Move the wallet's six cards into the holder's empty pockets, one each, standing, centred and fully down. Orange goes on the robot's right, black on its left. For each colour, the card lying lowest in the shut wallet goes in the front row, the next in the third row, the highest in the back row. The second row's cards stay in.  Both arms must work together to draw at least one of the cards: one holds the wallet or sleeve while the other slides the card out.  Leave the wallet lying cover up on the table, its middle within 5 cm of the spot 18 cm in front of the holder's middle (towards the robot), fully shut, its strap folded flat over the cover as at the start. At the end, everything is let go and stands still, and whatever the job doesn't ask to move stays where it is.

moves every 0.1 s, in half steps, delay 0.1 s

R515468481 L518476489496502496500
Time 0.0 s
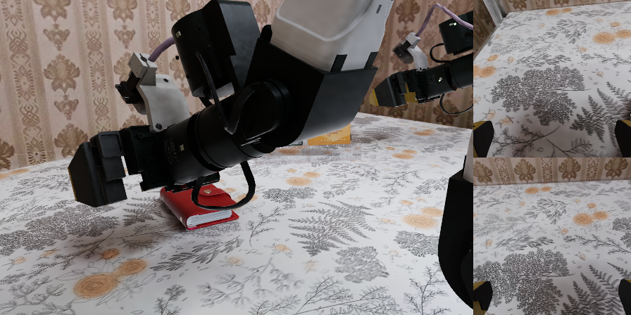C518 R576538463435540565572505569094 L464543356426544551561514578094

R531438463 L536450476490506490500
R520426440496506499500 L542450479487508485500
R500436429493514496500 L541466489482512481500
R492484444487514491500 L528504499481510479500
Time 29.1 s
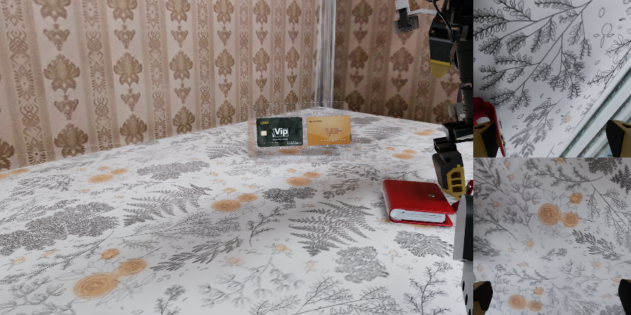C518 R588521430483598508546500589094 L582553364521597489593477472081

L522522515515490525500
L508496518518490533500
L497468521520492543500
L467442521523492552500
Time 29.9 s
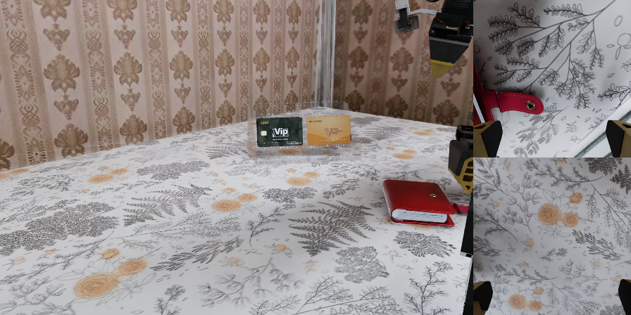C518 R588521430483598508546500589094 L582553365492600499596507472081

L341428478527496577500
L381434487525496559500
L418442497520496540500
L452448505517496526500
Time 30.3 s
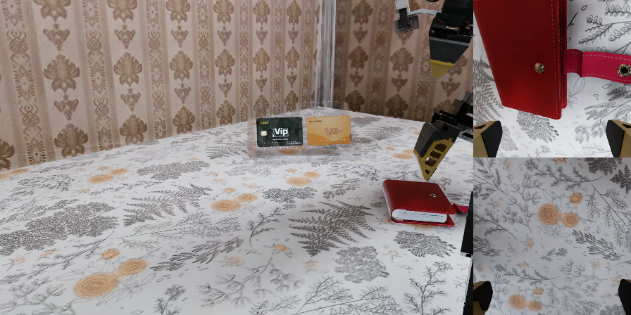C518 R588521430483598508546500589094 L564550361462592506588538473081

L463454501513496518500
L467456500512496517500
L469456498510496515500
L470456500510496515500
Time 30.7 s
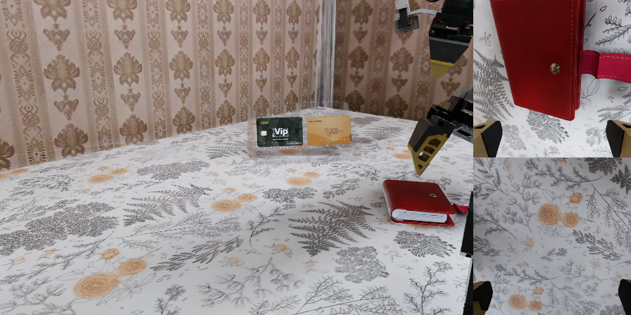C518 R588521430483598508546500589094 L562549362459591507587542474081

L474462498510496512500
L480472501507498510500
L487486502505498507500
L496496502
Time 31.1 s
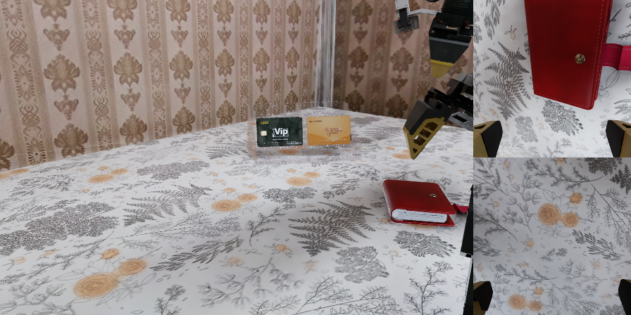C518 R588521430483598508546500589094 L559544361454588511585547477081

hold
L503502503
L503502503
L504502504
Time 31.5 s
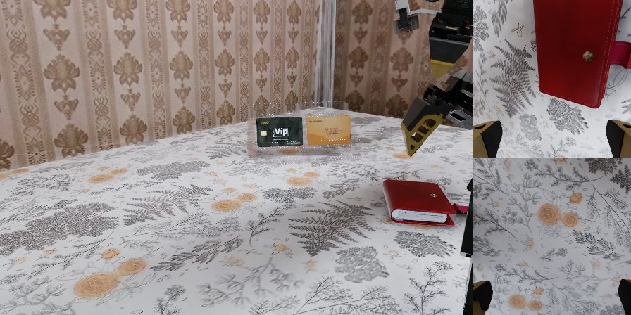C518 R588521430483598508546500589094 L558543361453587511584549478081

L504502504
L504502504
L504502504
L504502504
L504502504
L503502503
L504502501
L503504500
L503504500
L503504500
L509528514502502513500
L517552526507502525500
L511560526507500525500
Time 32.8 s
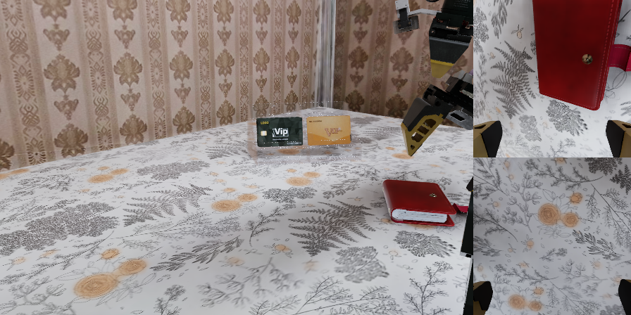C518 R588521430483598508546500589094 L559544362451586510583550477081

L504554520509500517500
L488524519513498507500
L478508518513498504500
L471504511507500504500
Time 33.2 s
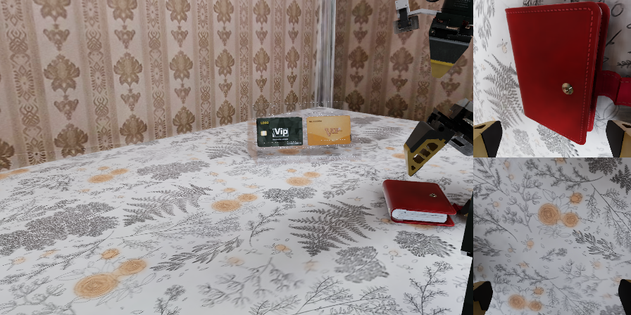C518 R588521430483598508546500589094 L560552365445583512580556477081

L466498507503500506500
R499510472496508504484 L472486507501502501500
R496518442489516509484 L478476506501504499500
R497524427486522512491 L482470508503504497500
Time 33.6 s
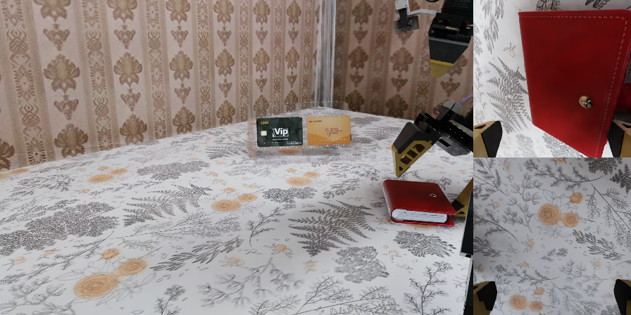C518 R588522429483598508547501588083 L557552367444582511580557479081

R497520415485528516484 L483464512502504489500
R493516414482534522484 L482460513499504480500
R490516420482534522491 L484460515498502476500
R490518417480536522484 L486464517497502468500
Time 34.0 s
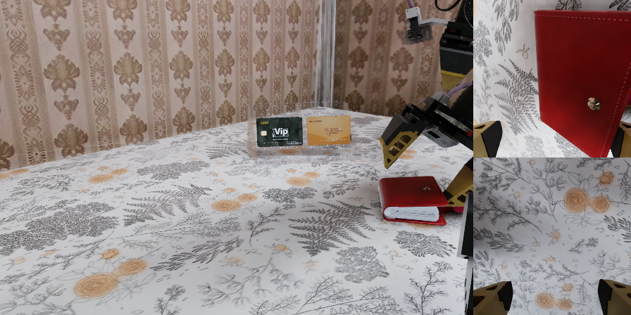C518 R588525418481598505553506584064 L554550368447584510581554478081

R486520416480536522484 L489468517496504463500
R487520420480534522491 L492472514494506462500
R487518417480536522484 L492476517496506461500
R486518418478540523484 L494478519496508458500
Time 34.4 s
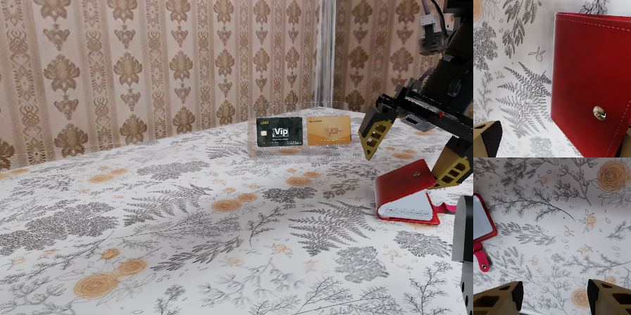C518 R587530403473596501564517575045 L549546370460592505589540478081

R487518423480538522491 L495480517497508459500
R486518427481540521483 L494480519498508458500
R485518428482542522484 L496480519500508456500
R483516433484540520491 L498480517501508457500
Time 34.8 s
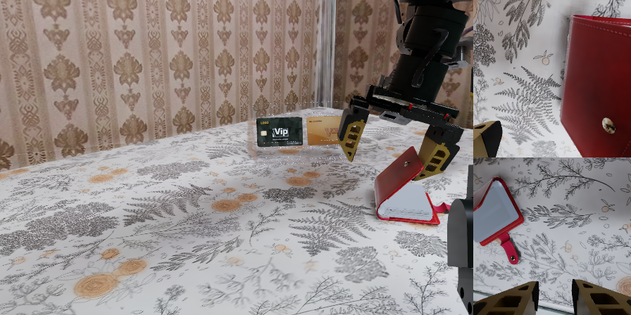C518 R587533389467594496571528565022 L544546372476597499595523478081

R482520434482542522488 L506480514503508467500
R476520434483544525488 L516482509505508477500
R478522441485540522500 L523482505505508486500
R470534459486534517500 L520484502505506488500
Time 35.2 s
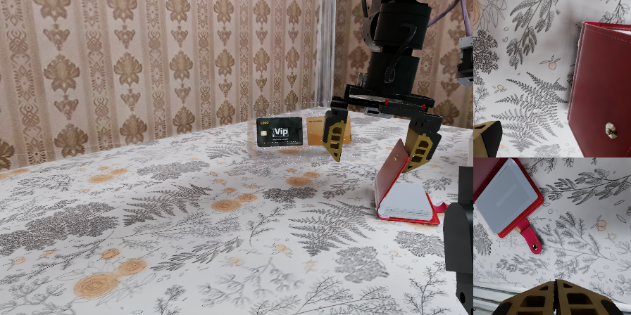C518 R586537378460592495575536555001 L542545374486599498597513478081

R462544479491528513500 L519484504504506490500
R464550486496520510500 L516484504505506491500
R467542488497514509500 L513484504504504493500
R470532488498508511500 L510488501504502496500
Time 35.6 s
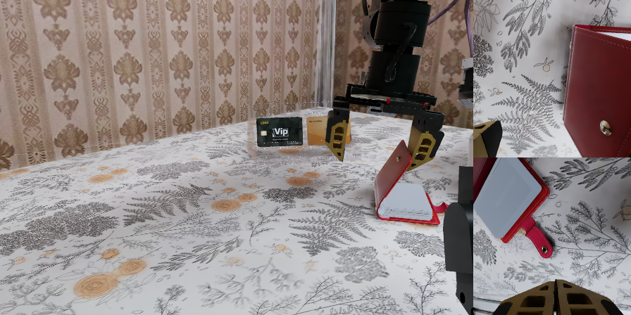C518 R582544371456590496580541544001 L543545374490599499597510476081

R474526492499506510500 L506492500
R481524496499504507500 L504496498
R486522498500504506500
R490522499500504506500
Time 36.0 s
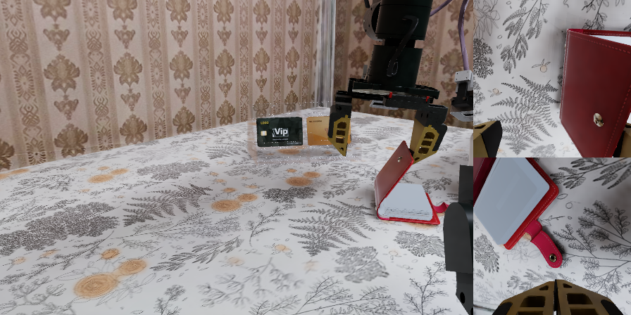C518 R579548370454589495580543542001 L544543375492600501597508476081

R492524500
R492524500
R493522502
R496516502
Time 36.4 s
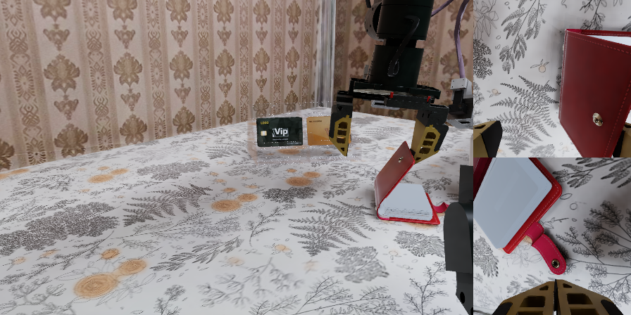C518 R577550369453588495579544542001 L544543375492600501597508475081

R499512504
R502510504
R503510506
R505510507
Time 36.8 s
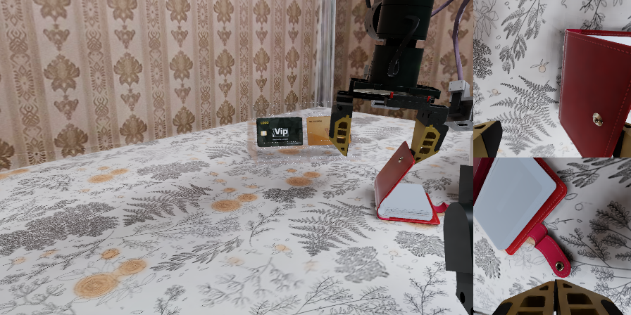C518 R576551368452588495579545541001 L544543375492600501597508475081

R505512507
R504510504
R503506503
hold
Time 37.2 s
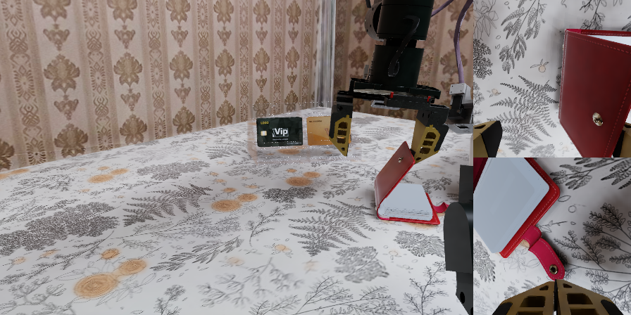C518 R577552369453588496579545541001 L544543374492600500597508475081

hold
hold
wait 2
R486510498
R472518495
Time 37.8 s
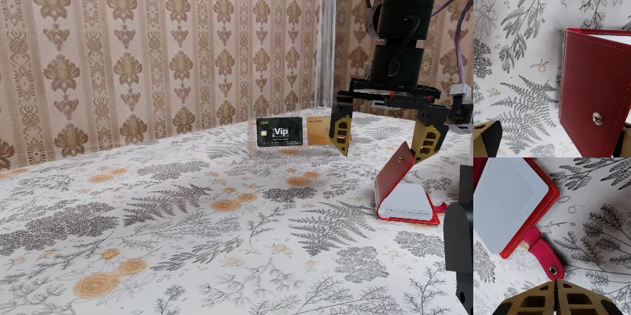C518 R577552369452588497579545541001 L544543374492600500597508475081

R472518495
R467510491
R460500490497498506500
R457500490497498506500
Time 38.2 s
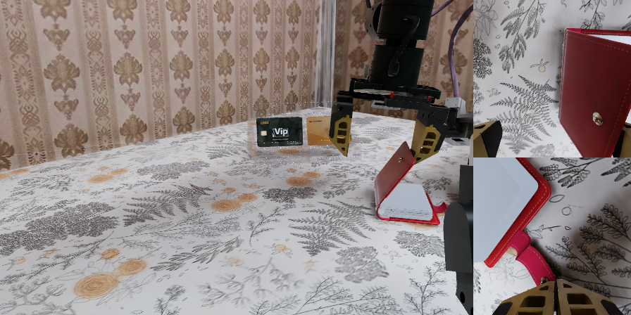C518 R576558369455589498581542541001 L544543374492600500597508475081

R460494490497498506500
R466490490496498507500
R470492491496496507500
R474496492496496507500
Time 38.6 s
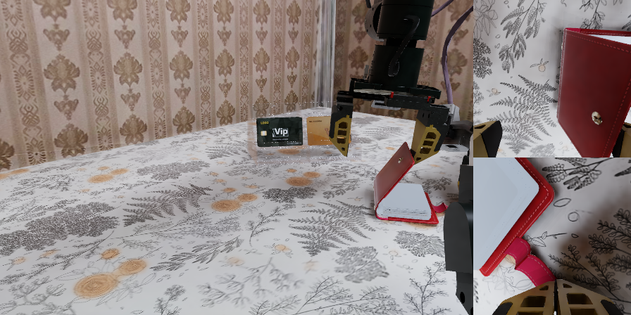C518 R574559369455589498581542541001 L544543374492600500597508475081

R476502494497496506500
R479508494497496506500
R483510495
R484510496
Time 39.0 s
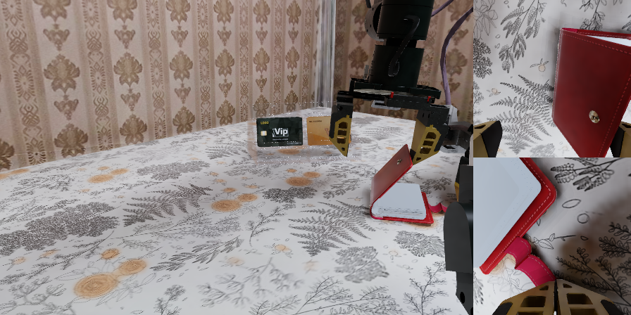C518 R572560368453588498580544540001 L544543374492600500597508475081

R489510498
R492510500
R494510500
R494510500
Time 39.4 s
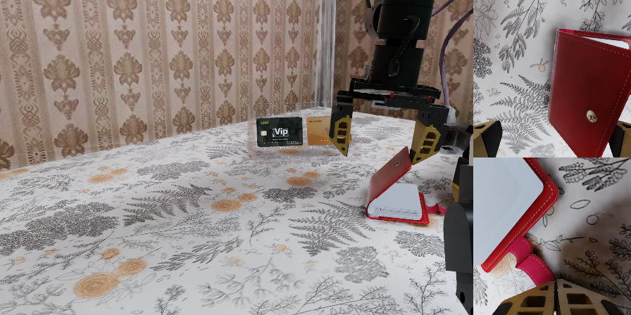C518 R571560368452588497580545540001 L544543374492600500597508475081

R496510502
R496508502
R496508502
R496508502 L476502511500506500500
R496508502 L454502523500510500500
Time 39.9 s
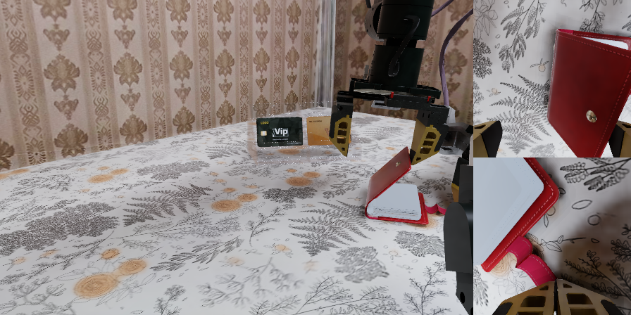C518 R571560367451587497579546540001 L544543374492600500596508475081

R497508500 L435508532500512503491
R499508501 L422516537502510507491
R499508501 L433542528500510511471
R499508501 L446560526503510514475
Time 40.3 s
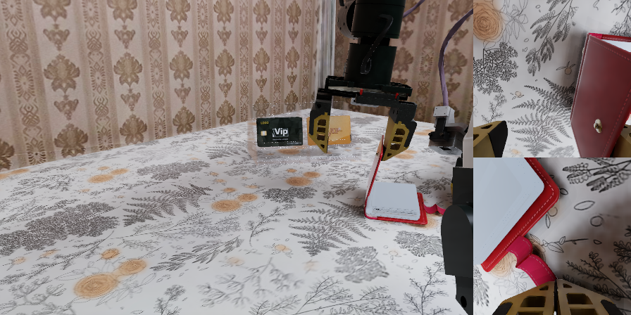C518 R571560367451587497579546540001 L536543377491600500596509474066

R499508501 L464576524506510517469
R499508501 L474588517506508517482
R499508501 L478584515503504514491
R499508501 L481572518505504510500
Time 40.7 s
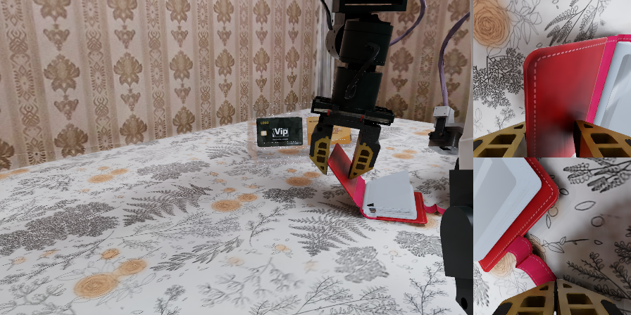C518 R571560367451587497579546540001 L532551378486599502595514471030

R503486503 L485548510502502504504
R504464504501496496500 L489522509500504500500
R511446526505490491510 L492508509500504497508
R514428546508484488510 L492494506498504496506
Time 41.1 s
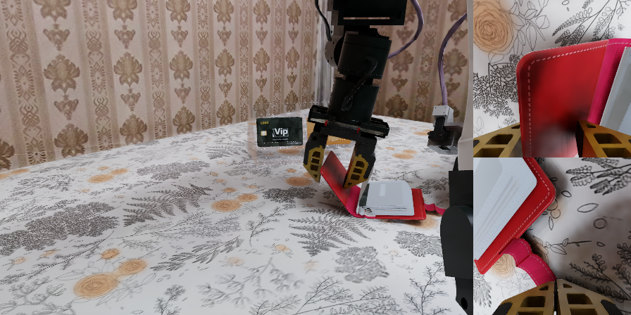C518 R571559368451587497579545541003 L531554379483599503594517471035

R513432545507482490506 L490490510
R519438547508476488514 L496468507498502493512
R529448554511470483514 L504452501497502489512
R532448562511468483508 L510440495495502487506
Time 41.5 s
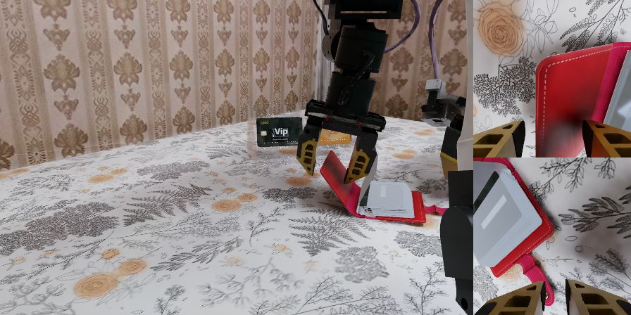C518 R571552376454589499579542544016 L530552380484599503594517471045

R531440564512466484515 L516440485494502486512
R531438561511462485515 L525442476494502486512
R532440560512462484508 L530444471497502486507
R533440561511462483515 L544458462498502487513
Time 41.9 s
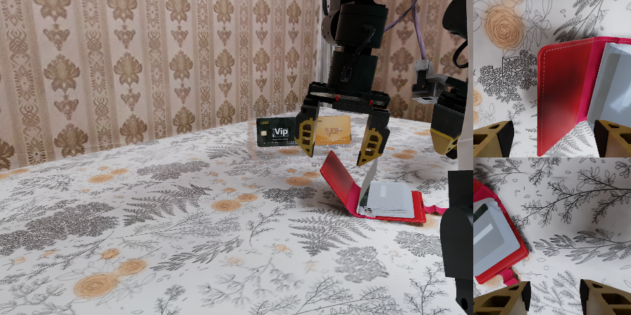C518 R575545390462592502578531555037 L532544380488599500595511471062

R536440561511460483515 L559472451499502486513
R536438558509460484508 L567486445499502486507
R538438559508460486514 L570502434495500487512
R536436558508460486514 L567508434495496487512
